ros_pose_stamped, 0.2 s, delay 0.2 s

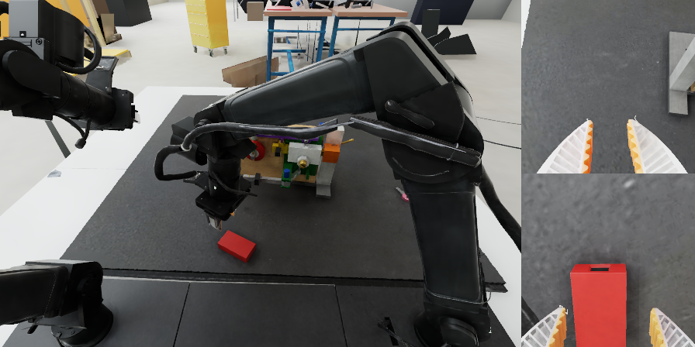R 202 82 83, 5 9 -100, 88 -48 0, 44. L 311 277 263, 78 -2 -63, -3 -100 -1, 18. Camera -123 -2 487, 76 2 -65, 2 -100 0
right_pose: {position: {x: 0.2021, y: 0.0817, z: 0.0825}, orientation: {x: -0.860, y: -0.508, z: -0.042, w: 0.026}}
right_gripper: {position: 0.0441}
left_pose: {position: {x: 0.3108, y: 0.2766, z: 0.2634}, orientation: {x: 0.901, y: -0.014, z: 0.433, w: 0.002}}
left_gripper: {position: 0.0184}

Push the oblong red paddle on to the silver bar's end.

right_pose: {position: {x: 0.1867, y: 0.0667, z: 0.0711}, orientation: {x: -0.859, y: -0.513, z: 0.005, w: 0.007}}
left_pose: {position: {x: 0.3099, y: 0.2746, z: 0.2625}, orientation: {x: 0.903, y: -0.015, z: 0.430, w: 0.005}}
left_gripper: {position: 0.0194}
